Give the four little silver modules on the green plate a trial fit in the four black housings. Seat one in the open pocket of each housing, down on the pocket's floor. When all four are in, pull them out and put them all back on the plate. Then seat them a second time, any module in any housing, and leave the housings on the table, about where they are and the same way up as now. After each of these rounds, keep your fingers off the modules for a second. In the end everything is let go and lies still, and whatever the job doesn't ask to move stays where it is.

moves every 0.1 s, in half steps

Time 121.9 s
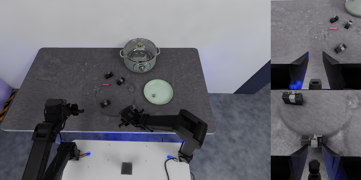C559 R486724339465578552583500556031 L415685341501564577600500498031

R500502500502498501478
R500502500502498501478
R504502501501500498487
R504502500501502498494
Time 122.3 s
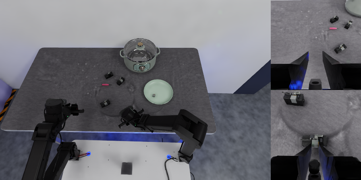C559 R485724339463577552582500557016 L415685341501564577600500498031

R504502500501502498494
R504502501501500498494
R504488500
R504472500
R504452500
R501438503
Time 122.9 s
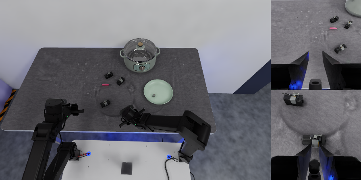C559 R487720339465578552582499557015 L415685341501564577600500498031

R517444513
R535454522
R547466528
R553476531
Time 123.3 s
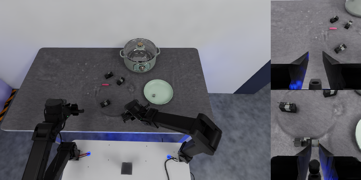C559 R493713343466577553583498555015 L415685341501564577600500498031

R556486532
R556488534
R555490536500496504490
R553490535500496504490
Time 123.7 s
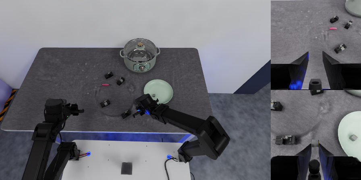C559 R508712351468579553584498554015 L415685341501564577600500498031

R552492537502496505490
R552492537502494505490
R552494537502494505490
R550494538504494506490
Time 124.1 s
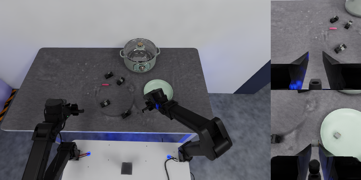C559 R521713358468579552585499553015 L415685341501564577600500498031

R550498538504494506490
R551500541504492506490
R552504539504492506490
R549502540504492506490
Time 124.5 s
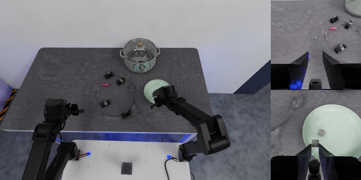C559 R532716364468579551585500553015 L415685341501564577600500498031

R546502543507494505490
R542502542507494505490
R522498527507494505490
R516498525507494505490
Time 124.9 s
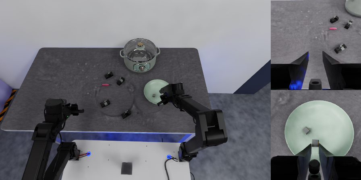C559 R543719370468579552585500553015 L415685341501564577600500498031

R516500525506494507490
R513500522504494506490
R506498519507494505504
R500500517507494505490
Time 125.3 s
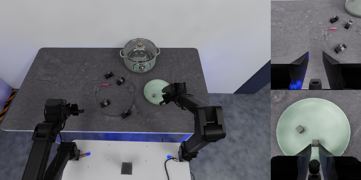C559 R547722372467579551584500554015 L415685341501564577600500498031

R501500515505496504494
R496500511504496506494
R494500511506496507494
R492498510507496505490
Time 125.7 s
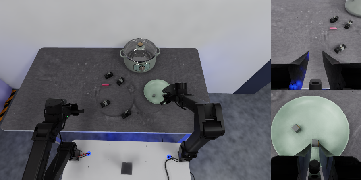C559 R548724373467579552584500554015 L415685341501564577600500498031

R491502507505496504490
R489504507505496504490
R490504505504496506490
R490498505505496504490
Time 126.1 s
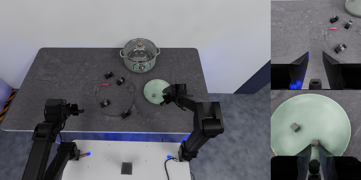C559 R548726374467579552584500554015 L415685341501564577600500498031

R490494503
R491494501
R493494502
R493494502
R493494502
R493496502
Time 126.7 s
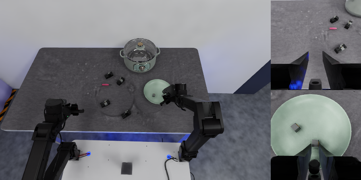C559 R547726374466578552584500555015 L415685341501564577600500498031

R495496502501498503504
R497496501
R499498502500500500490
hold
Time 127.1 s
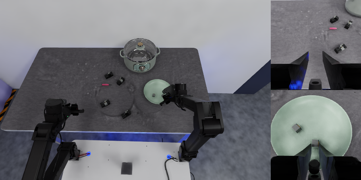C559 R547725374464577552583501556015 L415685341501564577600500498031

hold
R501498503500502500517
R502498501500500500517
R503490497500500500513
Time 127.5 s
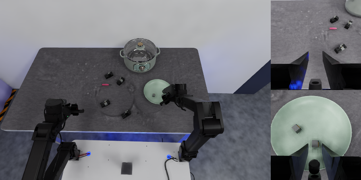C559 R547725374464577552583501556030 L415685341501564577600500498031

R505480493
R493474497
R480474501499496502500
R459478512499494502500
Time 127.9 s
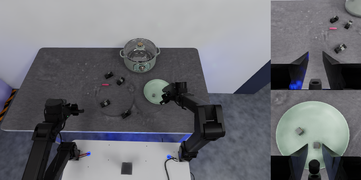C559 R545720374463577552582500557031 L415685341501564577600500498031

R442480519501494503500
R435486525501494503500
R436492527500494500500
R437494530500494500500
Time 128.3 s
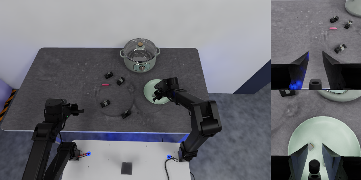C559 R533717378459576551578500562031 L415685341501564577600500498031

R438496528500496500500
R438500528499496502500
R437500530499496502500
R437500532500494500500
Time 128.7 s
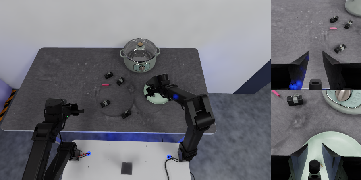C559 R519716385455575549574501567031 L415685341501564577600500498031

R437502532500494500500
R437504530500494500500
R436506529500496500500
R436506529500496500500
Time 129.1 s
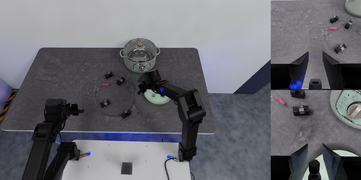C559 R506715391452574548571500571031 L415685341501564577600500498031

R437506532500494500500
R439510531499494502500
R437510530499494502500
R437514530500494500500
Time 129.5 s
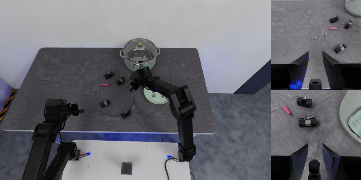C559 R494716396449573546567500574031 L415685341501564577600500498031

R440514529500494500500
R463514518
R469514514498498499500
R468514518
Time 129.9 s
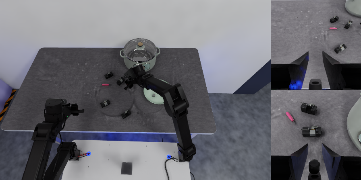C559 R484717400446572544563500578031 L415685341501564577600500498031

R470516518498498499500
R478518513
R489514507
R491514507500500500500
